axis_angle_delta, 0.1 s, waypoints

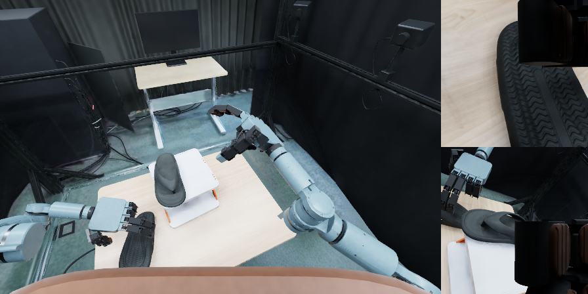R 462 -4 474, -14 74 -65, -99 -14 5, 137, tips -79 -44 123, -121 -198 98, -96 -210 93, -14 -82 61, 5 -92 53. L 361 359 110, 9 21 -97, 38 -91 -16, 129, tips -79 52 119, -110 196 100, -85 209 95, -12 82 60, 8 92 53. Base. Camera 59 -2 833, 73 0 -68, 0 -100 -1

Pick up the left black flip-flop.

right position: 0.0 0.1 -0.3; rotation: -0.99 -0.10 -0.05 0.2; gripper: 13.8; thumb: 0.1 0.1 0.0; index: 0.0 0.1 0.1; middle: 0.0 0.1 0.1; ring: 0.0 0.0 0.0; little: 0.0 0.0 0.0
left position: 0.2 -0.6 -2.3; rotation: -0.76 0.62 0.20 0.5; gripper: 13.2; thumb: 0.0 0.1 0.0; index: 0.0 0.0 0.0; middle: 0.0 0.0 0.0; ring: 0.0 0.0 0.1; little: 0.0 0.0 0.0
base: 0.0 0.0 0.0
